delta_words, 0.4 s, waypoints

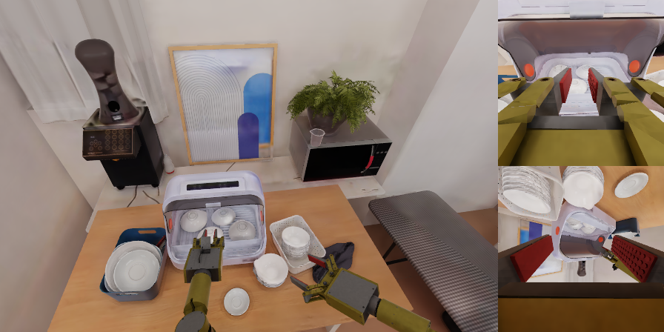R 155 685 333, -65 41 63, -69 3 -73, 81. L -125 684 444, -6 46 89, 100 0 6, 26. Base. Camera 896, 0 65 76, 100 0 0

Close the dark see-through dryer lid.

R right 0 tipaway 0 open 2 L right 5 up 70 away 9 tipnear 13 ccw 2 tipright 1 close 25 B500500501
